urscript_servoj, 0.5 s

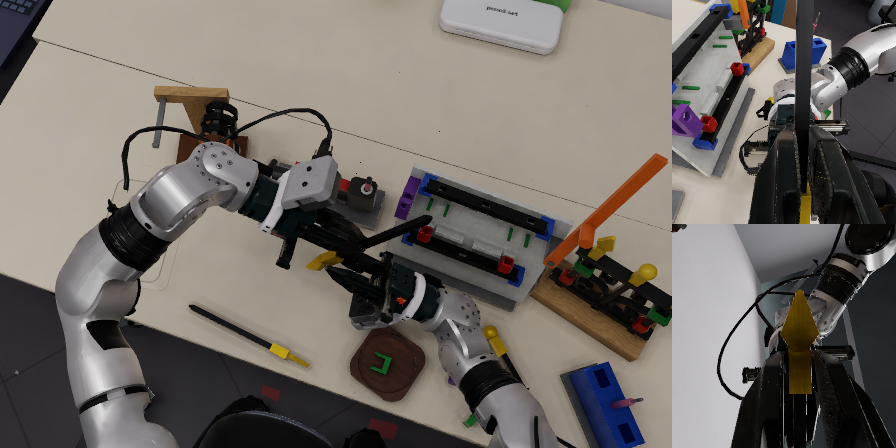R joints -64 -36 80 24 -77 28 -65, 290 39 192, -1 92 40, -96 -12 25, 18. L joints -84 57 -41 11 -68 53 -60, 305 20 246, 2 -91 -41, -97 -13 23, 8. Camera 75 -34 922, 34 12 -93, 32 -95 0
servoj([-1.1153, -0.6215, 1.3902, 0.4191, -1.3363, 0.4869, -1.1284]) # right
rq_move(200) # right
servoj([-1.4654, 0.9983, -0.7151, 0.1991, -1.1855, 0.9180, -1.0417]) # left
rq_move(231) # left

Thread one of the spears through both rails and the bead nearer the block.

servoj([-1.1232, -0.6208, 1.3897, 0.4144, -1.3406, 0.4859, -1.1294]) # right
rq_move(248) # right
servoj([-1.4694, 0.9991, -0.7178, 0.2078, -1.1796, 0.9160, -1.0491]) # left
rq_move(195) # left
